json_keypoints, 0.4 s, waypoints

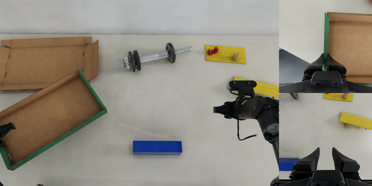R 308 -327 140, 32 0 -95, 2 -100 0, 39. L 179 468 105, 1 1 -100, 59 -81 0, 8. Camera 11 0 909, 42 0 -91, 2 -100 1
{"right": {"points": [269.0, -327.5, 253.3, 307.1, -297.4, 139.7, 308.3, -356.6, 139.8]}, "left": {"points": [177.6, 467.2, 224.9, 187.5, 457.0, 104.9, 170.9, 479.9, 104.9]}}

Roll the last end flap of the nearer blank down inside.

{"right": {"points": [269.0, -327.5, 253.3, 307.1, -296.9, 139.7, 308.3, -357.2, 139.8]}, "left": {"points": [86.9, 530.0, 229.3, 97.6, 529.4, 109.3, 80.1, 539.1, 109.4]}}
